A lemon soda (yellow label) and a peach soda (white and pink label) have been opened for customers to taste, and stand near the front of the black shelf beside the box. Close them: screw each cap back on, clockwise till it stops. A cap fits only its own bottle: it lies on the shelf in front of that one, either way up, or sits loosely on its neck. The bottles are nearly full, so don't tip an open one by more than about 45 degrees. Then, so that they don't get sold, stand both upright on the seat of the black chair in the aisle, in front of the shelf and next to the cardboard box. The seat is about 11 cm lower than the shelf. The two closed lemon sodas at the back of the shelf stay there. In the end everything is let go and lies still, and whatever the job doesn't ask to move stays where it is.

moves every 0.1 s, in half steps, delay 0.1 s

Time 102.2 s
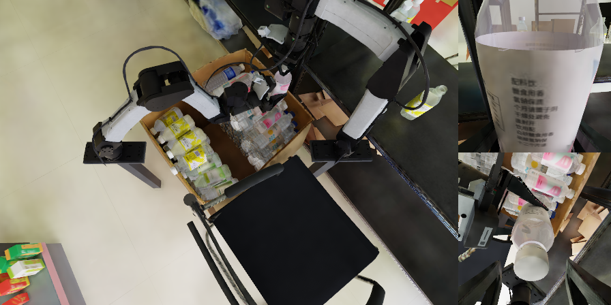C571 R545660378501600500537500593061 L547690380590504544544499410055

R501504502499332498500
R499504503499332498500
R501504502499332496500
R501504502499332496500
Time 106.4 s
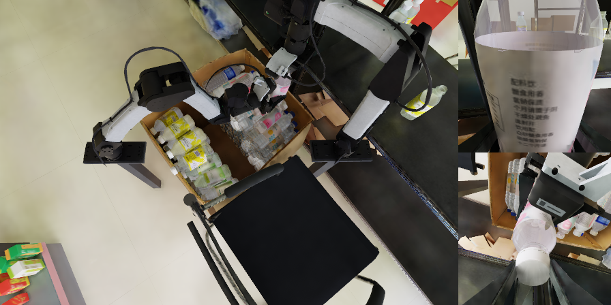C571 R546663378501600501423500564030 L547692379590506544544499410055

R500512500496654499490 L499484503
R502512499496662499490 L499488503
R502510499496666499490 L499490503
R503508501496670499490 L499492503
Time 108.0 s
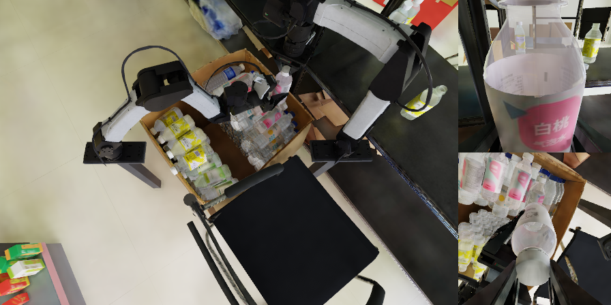C571 R545664378502600501581499442030 L548687379590502543543498410056

R501506502496596501490 L497526503498500507500
R498488501494558500490 L499526503498500507500
R496468499494534500490 L499526503498500505500
R494468500496524501490 L497524503498500505500
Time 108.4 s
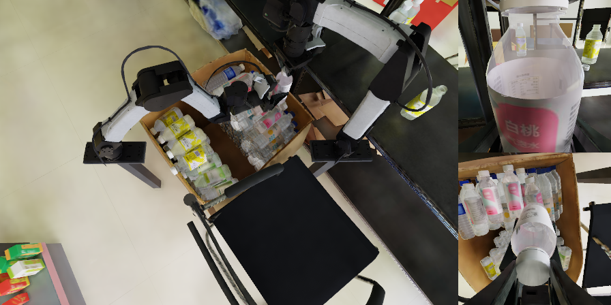C571 R546663378503600500548498412030 L548685379590500543543498410056

R492476503498518505490 L495530504496498508500
R492484501498514505490 L492538503497498510500
R492484501498512505490 L492538503497498510500
R492484501498510505490 L492536503496498508500
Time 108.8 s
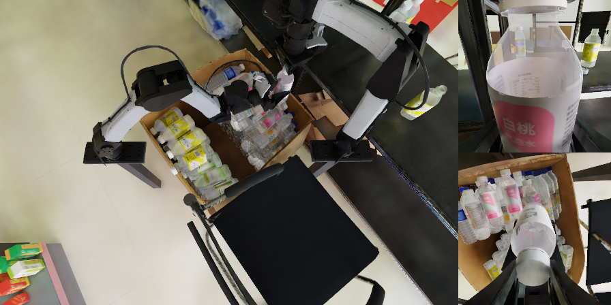C571 R546662378504600500545498410030 L548684379590499543543498410056

R492484501498510505490 L492536503496498508500
R492484501498508507490 L494536502496500508500
R491486499498506507490 L494536502497500510500
R493488498498504507490 L494536502499500509500
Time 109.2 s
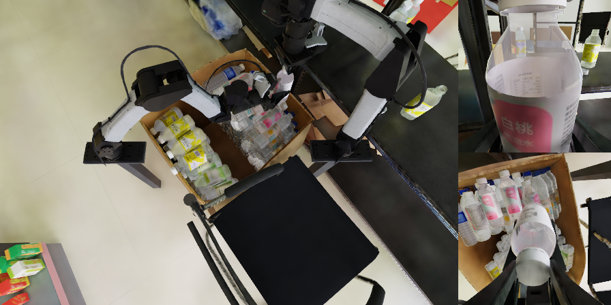C571 R546662378505600499542497410030 L548684379590499543543498410056

R493490498498502507490 L494534502498500507500
R493492498498500507490 L494536502499500509500
R492494496498498507490 L496540499497500510500
R494496496 L495540498497502510500
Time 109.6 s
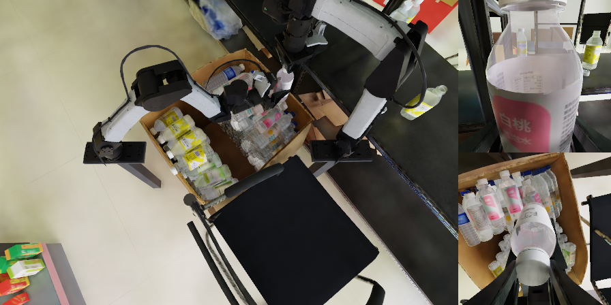C571 R546661379504600499540498408030 L548683379590499544544498410056

R494496496 L495538498497502510500
R496498495 L497538497497502510500
R496498495 L497536497499502509500
R496498495 L497536497498502507500
R496498495 L497534497498502507500
R497498497 L497534497498502507500
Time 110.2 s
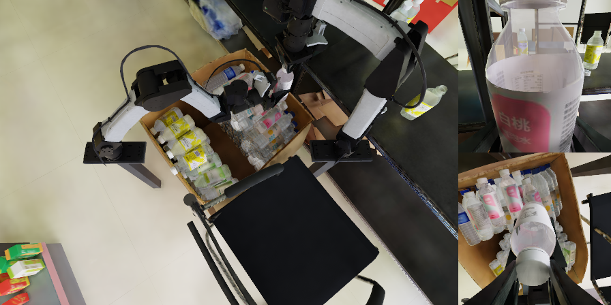C571 R546661379503600498540497408030 L548683379590499544544498410055

L497534497498502507500
L497534497498502507500
L497532497498502507500
L497532497498502507500
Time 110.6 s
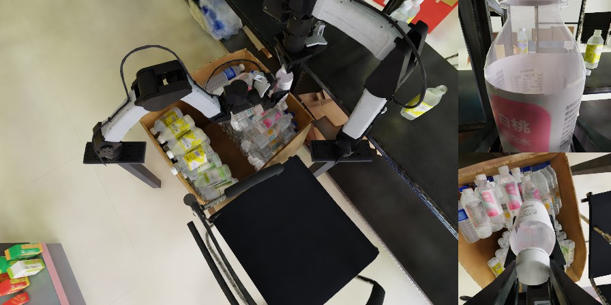C571 R545661378502600498541497409030 L548684380590499544544498410055

L497532497498502507500
L499530496498502505500
L499530496496502506500
L499530496496502506500
L499528496498502505500
L499528496498502505500
L499528496498502505500
L499528496498502505500
L499526496498502505500
L499526496498502505500
L499526496498502505500
L499524496498502505500
L499524496498502505500
L499526496498502505500
L499526496498502505500
L499524496498502505500
L499524496498502505500
L499524496498502505500
L499524496498502505540
L499522496498502505540
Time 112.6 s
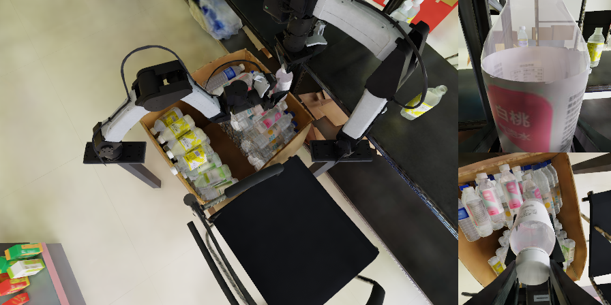C571 R545660378500600498541498409030 L547687380589502545545499411065

R503506503 L507486489501504496522
R503514509501502491490 L522426479506508481500
R503516509501502491490 L524420479506508481500
R503514509501502491490 L523422481506508481500
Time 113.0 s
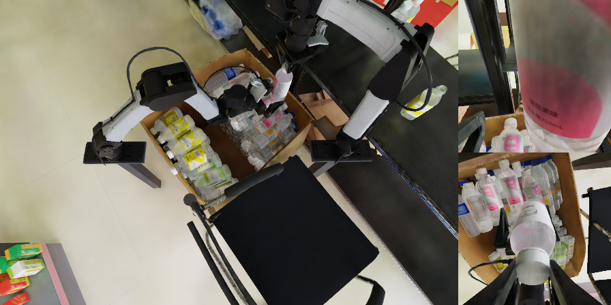C571 R545658377498600498542499409030 L544698382588511547547500412097

R503514509501502491490 L521428486505506483500
R503514509499502492490 L519436487504506486500
R503510508500502494490 L513458489503506490500
R502504506 L506484492
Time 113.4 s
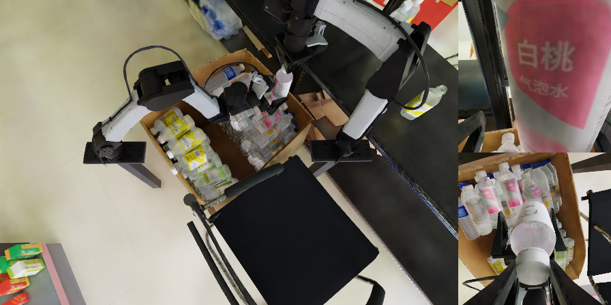C571 R545660377500600498542498409030 L546690381589504546546499411097

L490506491
L476510487
L449510476
L428514464496500508500
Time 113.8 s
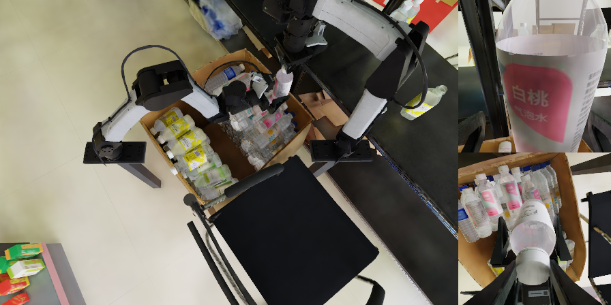C571 R545660378502600498541497409030 L544687379590501545545498411097

L436516470497500510500
R497498492501498502490 L434512470495498510500
R498494484501494502490 L425512469496498512500
R498492477501492502490 L414510467494496513500
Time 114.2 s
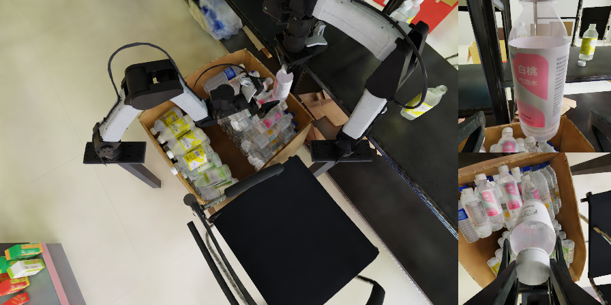C571 R545660378502600498541497409030 L535685374590503543543499410097

R499492479501494502490 L434510477495496510500
R503486454501486504490 L435510478496496512500
R505480430504478505490 L424512476495496515500
R507478430505478507490 L431514480495494515500
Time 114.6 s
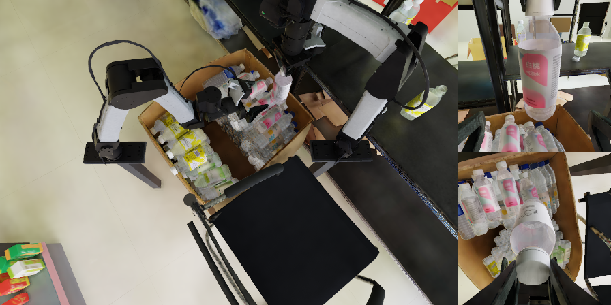C571 R544660372503600498548497412030 L524682368590507542542499409097

R514474425503476509490 L448518486494494513500
R519478423503474508490 L459528493494494513500
R519480410503468508490 L459538493495494515500
R515484435502476506490 L467536497496494512500
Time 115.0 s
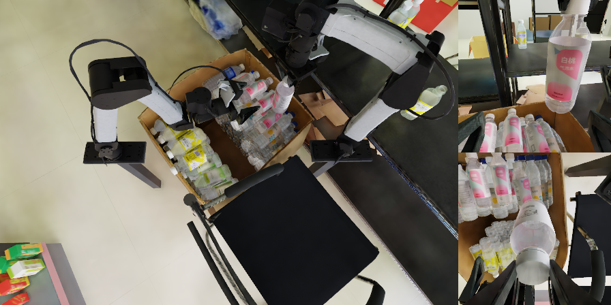C571 R545657360500600500560500420030 L518679365590509542542499409097

R520486436503474508490 L475534500496496512500
R524490430501470508490 L480534503496496512500
R527490420501466508490 L482532502495496510500
R528484418501462510490 L482534504497494510500
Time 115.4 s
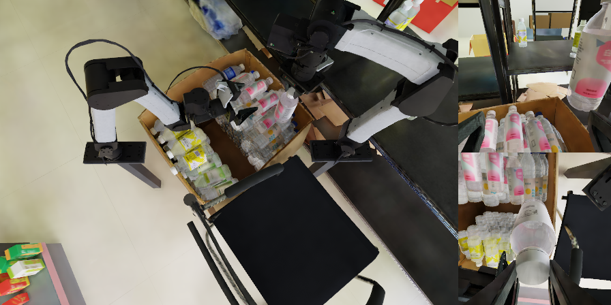C571 R547654349496600502571504429030 L518679365590509542542499409097

R527486414500460511490 L482536504495494510500
R523492433499466509490 L485530505497496510500
R523492433500464511490 L491522503498498507500
R524492426500458511490 L494514502
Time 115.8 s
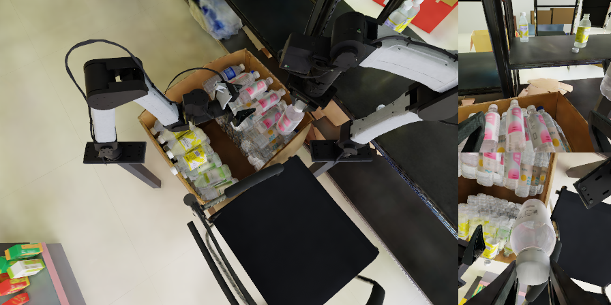C571 R550652337491600502583508444030 L516682365589513543544500410097

R530490417498450513490 L498508501
R535488420499450515490 L498508501
R539490425496450514490 L500506500
R540494428497450510490 L500506500
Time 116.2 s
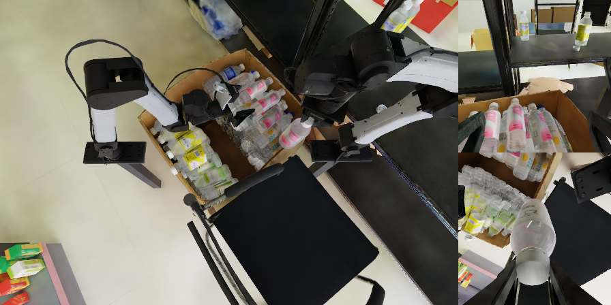C571 R553649325485599499593514466030 L515683365589513544544500410097

R537500430498450505490 L500506500
R537506430497450503490 L500504500
R533512433499450498490 L500504500
R532516434501450496490 L500504500
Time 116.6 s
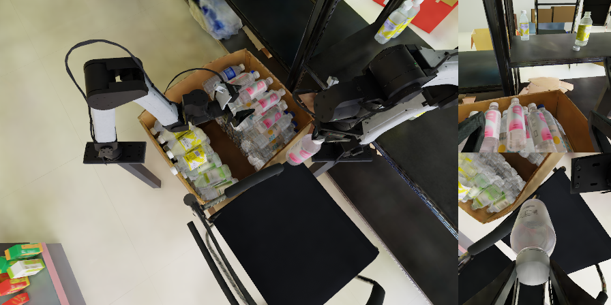C571 R559649313483598494598517494030 L515683365589513544544500410097

R532520434502450493490 L500504500
R532524434503450490490 L500504500
R533528431505450490490 L500504500
R532528429506450492490 L502504499
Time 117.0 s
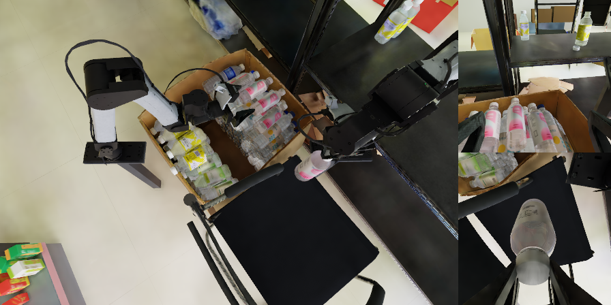C571 R565651301489599492596512525030 L515683365589513544544500410097

R533530425506450492490 L502504499
R533532425506450494490
R538534427508450493490
R541536430508450493490
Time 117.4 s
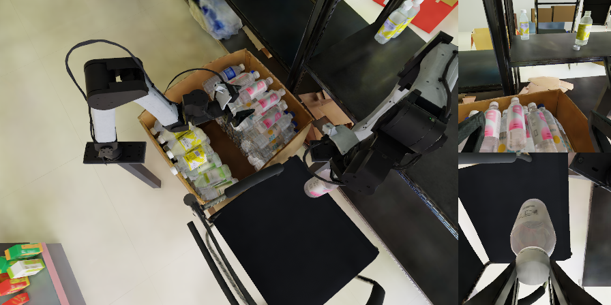C571 R569654289495600493588508548030 L515683365589514544544500410097

R529526456505466496490
R534526458505464496490
R545528454505460496490
R538528459505466496490
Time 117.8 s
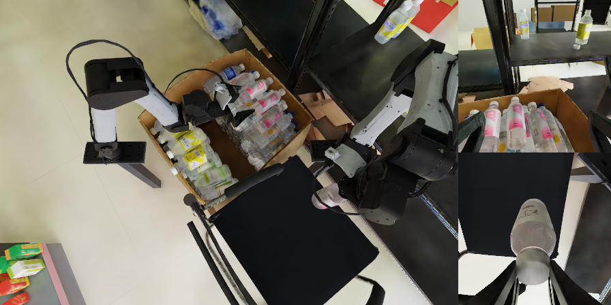C571 R576658279498600497574503567030 L515684365589514544544500410097

R541536460505468496490
R548542462507466495490
R542538470507470495490
R537554478507476495490
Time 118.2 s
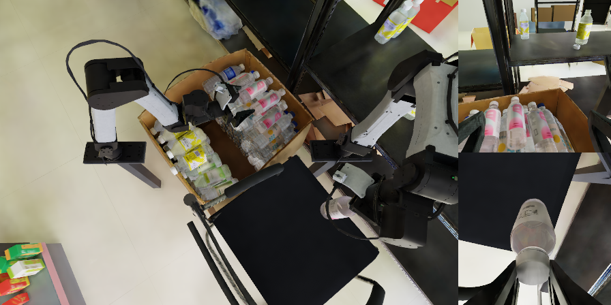C571 R583663272499600500562501579030 L515684365589514544544500410097

R534566482505480496490
R534568484505482496490
R529576492505488496490
R524582496503492497490
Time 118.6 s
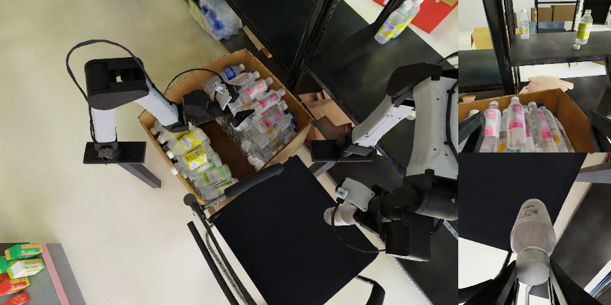C571 R587673268500600501555500584030 L515684365589514544544500410097

R521580499503496497490
R517574505505498496490
R513566506
R513558506
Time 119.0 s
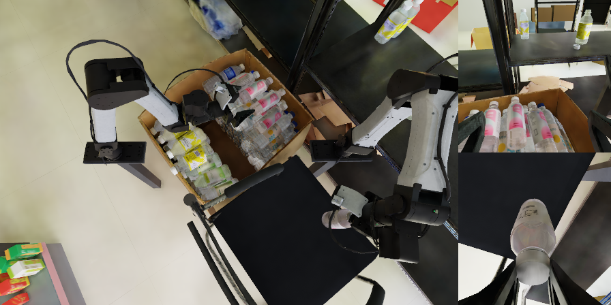C571 R589684267500600500553500585030 L515684365589514544544500410097

R513548508
R512540509
R509536507
R507532508
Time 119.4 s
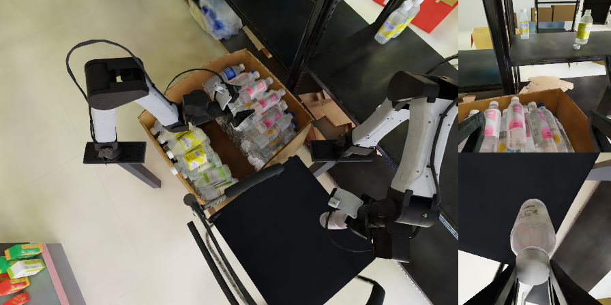C571 R589690267500600501553500585030 L515684365589514544544500410097

R507530508
R507528508
R507528508
R507528508
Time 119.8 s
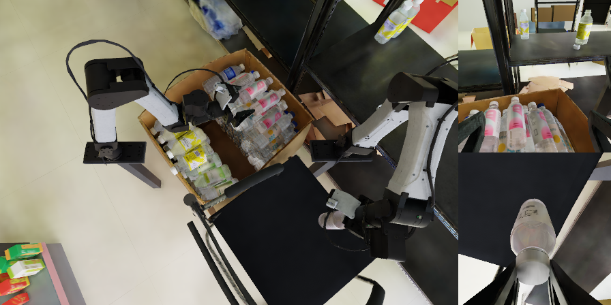C571 R589693267500600501553500585030 L515684365589514544544500410097

R507524508
R507518508
R507514508
R507512508
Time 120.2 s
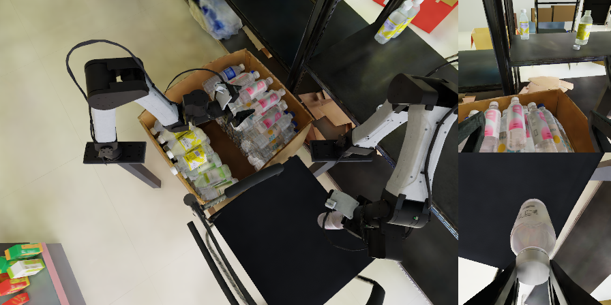C571 R589695267500600501553499585030 L515683365589514544544500410097

R507512508
R507508508
R506506506
R506506504
